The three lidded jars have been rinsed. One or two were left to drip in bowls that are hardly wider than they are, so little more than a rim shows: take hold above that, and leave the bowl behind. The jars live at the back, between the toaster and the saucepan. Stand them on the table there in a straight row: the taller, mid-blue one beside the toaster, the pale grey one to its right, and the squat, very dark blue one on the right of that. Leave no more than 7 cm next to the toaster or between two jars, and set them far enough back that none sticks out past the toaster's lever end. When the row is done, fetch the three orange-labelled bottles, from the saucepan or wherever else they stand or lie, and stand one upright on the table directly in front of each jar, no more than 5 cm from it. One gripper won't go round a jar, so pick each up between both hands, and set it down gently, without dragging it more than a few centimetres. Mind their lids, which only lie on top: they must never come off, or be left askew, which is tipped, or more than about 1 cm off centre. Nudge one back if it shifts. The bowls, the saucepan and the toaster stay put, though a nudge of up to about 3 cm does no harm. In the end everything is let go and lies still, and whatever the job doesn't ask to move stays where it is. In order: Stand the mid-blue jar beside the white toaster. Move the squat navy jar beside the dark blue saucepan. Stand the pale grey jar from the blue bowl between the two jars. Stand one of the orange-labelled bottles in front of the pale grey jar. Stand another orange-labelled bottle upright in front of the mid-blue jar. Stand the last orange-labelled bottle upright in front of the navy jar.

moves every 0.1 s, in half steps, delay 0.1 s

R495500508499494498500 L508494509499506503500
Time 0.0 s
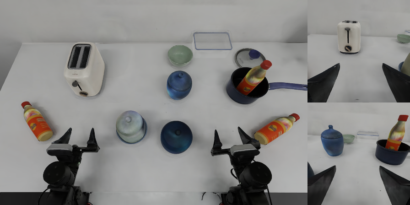C563 R576658301490518598599497511088 L434658306504516599600496496088

R492498517499490498500 L518486517496512505500
R484492530499480498500 L534468533495522510500
R477484539501472497500 L547446546497528514500
R481478529505476497500 L534434537509522511500
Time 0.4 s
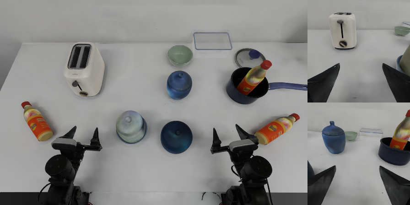C563 R575660305483523596598497518088 L438661309512526596599499488088

R479476530507476496500 L535434539509524511500
R479484538502472496500 L544440545502528513500
R482486531502476496500 L539440541502524511500
R479482533505474497500 L542444542503526512500
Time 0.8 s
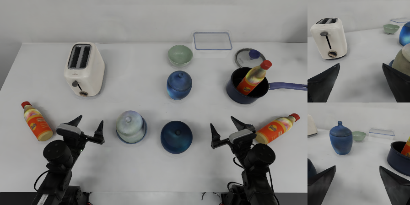C563 R572659311470525592595496532088 L444654316525529592596505473088

R477486539502472496500 L548446548500530514500
R481488529502478496500 L540452539500524512500
R479488530501476494500 L542458539499526513500
R477492539498470494500 L551458545497530514500
